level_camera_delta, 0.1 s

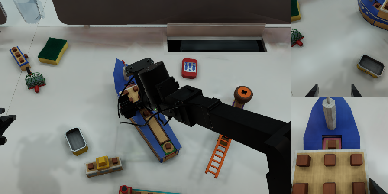R -12 625 442, -32 71 62, 88 -1 47, 87. L -321 531 319, 39 64 66, 86 0 -50, 35. Camera 719, 0 82 57, 100 0 0

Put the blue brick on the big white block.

R510480484500500500501 L489498518495492501516
